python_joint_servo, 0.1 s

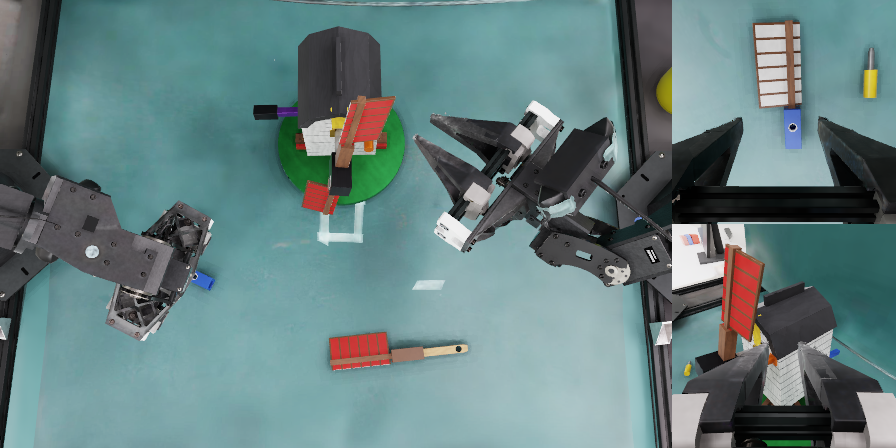R joints 18 -8 52 -109 61 136, 50 -94 233, 62 78 -9, 78 -62 -1, 20. L joints -16 1 34 2 67 -170, -69 210 68, 11 22 -97, 89 -46 0, 56. Camera -165 -11 786, 22 2 -98, 1 -100 -2
right.servo_j([0.310, -0.147, 0.905, -1.897, 1.070, 2.371])
right.gripper.move(0.020)
left.servo_j([-0.285, 0.020, 0.600, 0.042, 1.170, -2.975])
left.gripper.move(0.056)

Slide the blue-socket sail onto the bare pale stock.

right.gripper.move(0.021)
left.servo_j([-0.290, 0.031, 0.601, 0.038, 1.174, -2.979])
